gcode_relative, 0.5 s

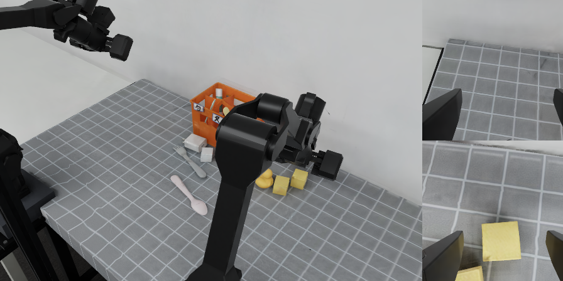R 474 -244 80, 58 7 -81, 13 -99 0, 56. L 409 322 243, 73 7 -68, 11 -99 2, 62. Camera -232 -491 737, 62 47 -63, 60 -80 0

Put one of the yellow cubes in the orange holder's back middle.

T1 G91 G1 X-0.6 Y-0.3 Z-2.4 A0.0 B0.2 C0.1 S56.4
T2 G91 G1 X-24.0 Y41.6 Z14.5 A0.3 B-0.3 C3.9 S60.3
